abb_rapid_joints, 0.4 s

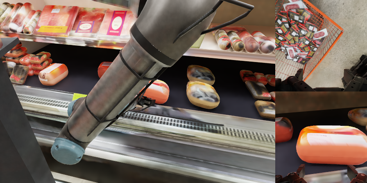R joints -103 11 116 -238 -35 118, -400 -519 40, -38 -75 -54, -88 48 -4, 88. L joints 72 -126 111 -102 -81 -16, 379 312 796, 47 1 -88, 0 100 2, 87. Camera -295 124 508, -12 -82 -55, -99 14 0
T_ROB_R: MoveAbsJ [-102.9,10.9,116.2,-237.6,-35.0,117.9], vmax, fine, tool0;
T_ROB_R: g_MoveTo 87.6;
T_ROB_L: MoveAbsJ [71.9,-125.6,110.8,-102.1,-80.7,-15.6], vmax, fine, tool0;
T_ROB_L: g_MoveTo 87.1;

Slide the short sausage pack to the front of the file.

T_ROB_R: MoveAbsJ [-105.0,10.5,114.9,-230.8,-31.2,109.8], vmax, fine, tool0;
